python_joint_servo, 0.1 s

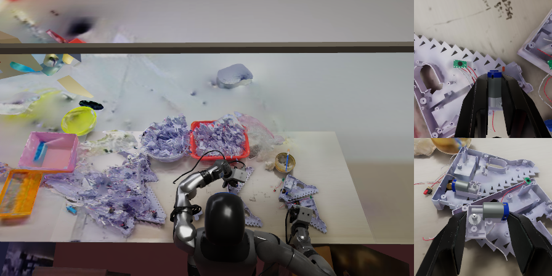R joints 44 -69 3 -18 70 -27 -12, 185 -341 59, 87 -18 -46, -21 -98 0, 38. L joints -88 23 -74 27 -26 33 -62, 286 -64 57, -17 -45 -88, -95 30 3, 11. Camera -120 45 1102, 54 3 -84, 5 -100 -1
right.servo_j([0.776, -1.212, 0.056, -0.312, 1.228, -0.473, -0.215])
right.gripper.move(0.038)
left.servo_j([-1.541, 0.403, -1.290, 0.466, -0.457, 0.576, -1.078])
left.gripper.move(0.011)

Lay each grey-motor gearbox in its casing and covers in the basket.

right.servo_j([0.741, -1.151, 0.044, -0.259, 1.229, -0.432, -0.215])
right.gripper.move(0.000)
left.servo_j([-1.531, 0.364, -1.307, 0.502, -0.441, 0.552, -1.059])
left.gripper.move(0.000)
